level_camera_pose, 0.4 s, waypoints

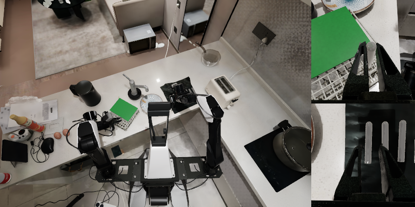R 143 971 561, -21 81 54, 93 0 37, 20. L -231 898 345, 80 41 45, 48 1 -87, 10. Camera 1042, 0 89 46, 100 0 0
R536743390479581554593500537020 L442725336580541545548501413010

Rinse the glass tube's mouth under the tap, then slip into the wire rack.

R536743390478582554593500538022 L443727335580542544548500412000
